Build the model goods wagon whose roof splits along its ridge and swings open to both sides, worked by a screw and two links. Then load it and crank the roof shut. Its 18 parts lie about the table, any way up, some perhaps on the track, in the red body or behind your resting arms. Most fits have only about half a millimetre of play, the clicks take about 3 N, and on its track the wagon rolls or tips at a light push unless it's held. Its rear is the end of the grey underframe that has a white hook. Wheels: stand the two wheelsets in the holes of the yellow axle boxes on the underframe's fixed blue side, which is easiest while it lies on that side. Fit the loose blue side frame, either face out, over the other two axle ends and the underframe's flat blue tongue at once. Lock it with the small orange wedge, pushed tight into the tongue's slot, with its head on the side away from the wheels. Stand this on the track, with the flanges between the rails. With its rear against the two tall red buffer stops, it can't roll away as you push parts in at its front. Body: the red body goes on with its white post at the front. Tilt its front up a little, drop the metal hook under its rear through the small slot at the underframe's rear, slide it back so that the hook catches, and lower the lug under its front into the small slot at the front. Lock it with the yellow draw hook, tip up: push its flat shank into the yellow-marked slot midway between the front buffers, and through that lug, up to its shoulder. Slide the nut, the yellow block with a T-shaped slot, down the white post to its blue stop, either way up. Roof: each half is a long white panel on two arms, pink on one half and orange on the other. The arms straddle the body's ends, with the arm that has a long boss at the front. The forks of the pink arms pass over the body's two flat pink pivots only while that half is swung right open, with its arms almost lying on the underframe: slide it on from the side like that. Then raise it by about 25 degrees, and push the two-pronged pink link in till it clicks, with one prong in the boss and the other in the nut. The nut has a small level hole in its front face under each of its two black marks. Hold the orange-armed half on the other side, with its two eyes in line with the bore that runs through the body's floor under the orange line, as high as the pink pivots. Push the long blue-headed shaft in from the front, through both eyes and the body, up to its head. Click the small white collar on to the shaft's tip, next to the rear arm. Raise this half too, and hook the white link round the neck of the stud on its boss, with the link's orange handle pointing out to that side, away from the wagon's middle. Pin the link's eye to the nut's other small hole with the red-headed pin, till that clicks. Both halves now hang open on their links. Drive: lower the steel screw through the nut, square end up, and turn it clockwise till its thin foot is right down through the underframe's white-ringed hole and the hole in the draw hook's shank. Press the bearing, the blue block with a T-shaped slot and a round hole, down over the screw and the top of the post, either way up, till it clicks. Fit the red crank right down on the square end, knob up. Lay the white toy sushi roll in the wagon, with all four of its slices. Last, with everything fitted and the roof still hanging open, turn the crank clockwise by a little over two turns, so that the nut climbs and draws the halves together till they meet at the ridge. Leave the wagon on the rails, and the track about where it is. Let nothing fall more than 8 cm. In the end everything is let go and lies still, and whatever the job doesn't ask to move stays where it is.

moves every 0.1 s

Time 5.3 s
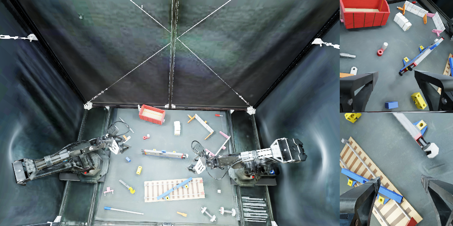C564 R538778309435575505557545568063 L442774334573563527439543567062

R498478501502498499500
R496457502504496498500
R488457504507493496500
R483470506510490494500
R480482509512488492500
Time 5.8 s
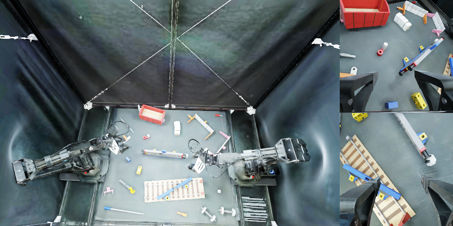C564 R535766309440580506551532580063 L442774334573563527439543567062

R479487510513487491500
R479490511513486491500
R479491512512486492500
R479491512511485492500
R480491513511485492500
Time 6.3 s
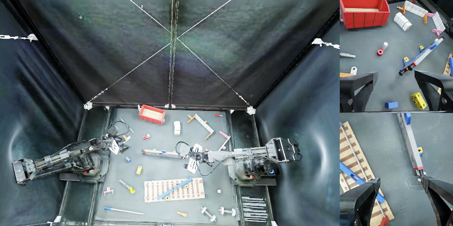C564 R527764312451586509534510593063 L442774334573563527439543567062

R480491512510485492500
R480491512510485492500
R481492511509484492500
R481491511509484492500
R481491512508484492500
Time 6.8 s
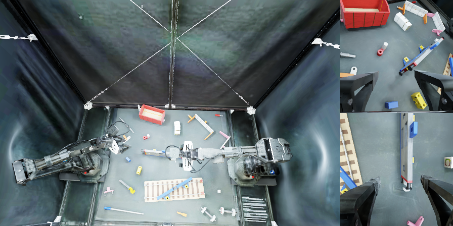C564 R517762314463592512504489599063 L442774334573563527439543567062

R481492511507483492500
R482492511506483492500
R482492511506483492500
R483492510505483493500
R484493510504483492500
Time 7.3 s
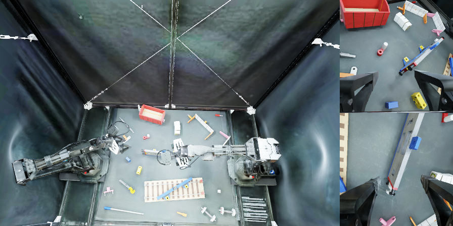C564 R511762316474596512475481595063 L442774334573563527439543567062

R484493510504483493500
R484493510503482493500
R485493510503482493500
R485493510502482493500
R486493510501482494500
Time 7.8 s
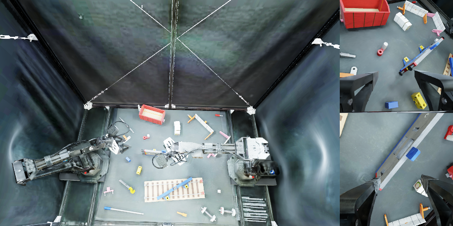C564 R504763317486598511441483579063 L442774334573563527439543567062

R486494509501481494500
R488495509501481494500
R487494508500481494500
R488494508499481495500
R489494508499481495500
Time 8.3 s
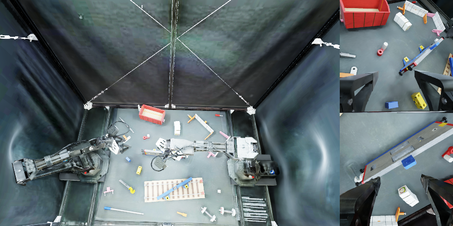C564 R499765318495599509417491555063 L442774334573563527439543567062

R490494509498481495500
R490495508498481496500
R493494506498488498500
R493493506498489499495
R492493507497486498495
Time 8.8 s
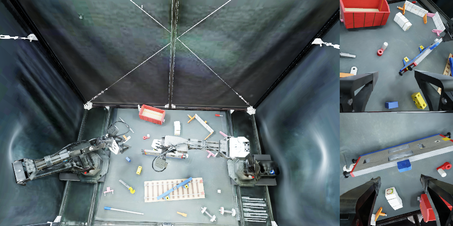C564 R496767319502600507405500531060 L442774334573563527439543567062

R494494506497488499500
R494494507497488499479
R493493507497485499479
R494493505497489499488
R495491504499495501500
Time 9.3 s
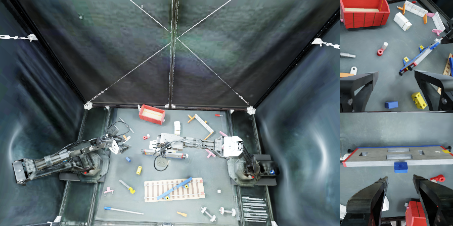C564 R495768320506600504401506511038 L442774334573563527439543567062

R497490504
R498490503
R498490503
R498490503
R498490503
R498490503
R498490503
R498490503
R497490503
R498490503
R498490503
R497490503
R499491503
R499492503
R499492503
R499492503
R499492503
R499492503
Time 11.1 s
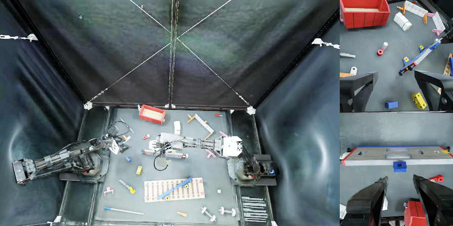C564 R495768320506600504401505511038 L442774334573563527439543567062

R499492502
R499493501
R500494501
R500495500
R500495500
R500494500
R500495500
R499495500
R500494500
R500495500
R500495501
R500495500
R500495501
R500496500
R500495500
R500496500
R500496500
R500502500
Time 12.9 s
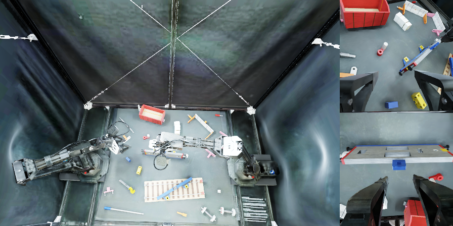C564 R494767321505600503401505511038 L442774334573563527439543567062

R501508502499501502500
R502518501
R503522501499501499500
R502517499
R502517499
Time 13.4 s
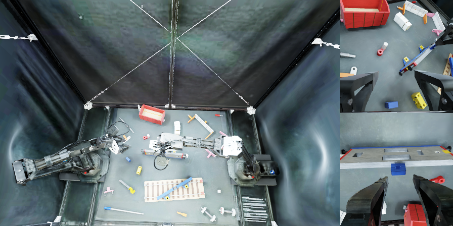C564 R494772321504600503401503512038 L442774334573563527439543567062

R503519498
R504517499
R503516499
R503516499
R503513498
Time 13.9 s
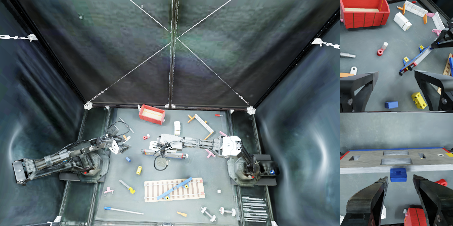C564 R494776321504600503401503512038 L442774334573563527439543567062

R504513499
R503513499
R503512498
R503510498
R503505497
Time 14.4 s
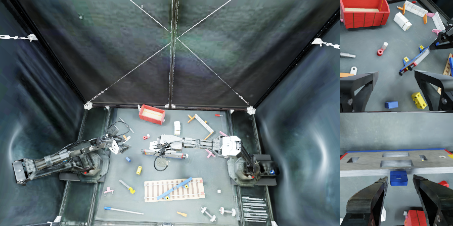C564 R494778321504600503401503512038 L442774334573563527439543567062

R501501498500500500500
R502502498500500499462
R501503498500500499462
R501502498500500500476
R501503497500500500476
R501502497500500499476
R502502498
R501502498
R501503498
R501502498
R501503498
R501503498
R501502498
R501502498
R501502498
R502502498
R501502498
R501502499
R501502498
R501490498
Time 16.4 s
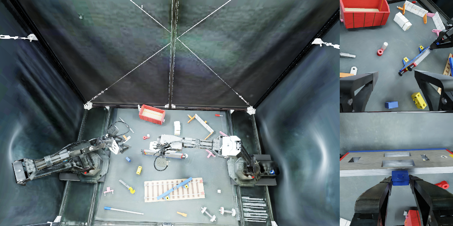C564 R494778321504600503401504512025 L442774334573563527439543567062

R501477497
R500471496500508500490
R497469493500516501490
R496476491501521502490
R495483488501521502490
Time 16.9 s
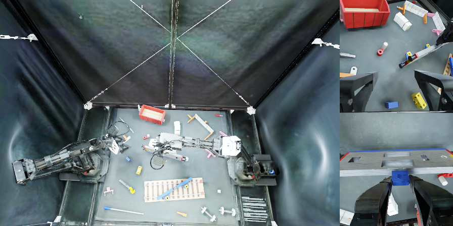C564 R494771321507600502405506532025 L442774334573563527439543567062

R495488487501521502490
R496490487500521502490
R495491487500521502490
R496492488500522501490
R495493487500522501490
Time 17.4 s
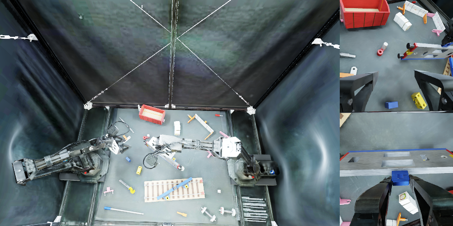C564 R492768319505600500422504563025 L442774334573563527439543567062

R496496486500521500490
R496497487500521500490 L506501497495504499500
R496499489500513500490 L508501497494505499500
R496498491500514501490 L513500497488506497500
R496498490500517501490 L519497495484508495494
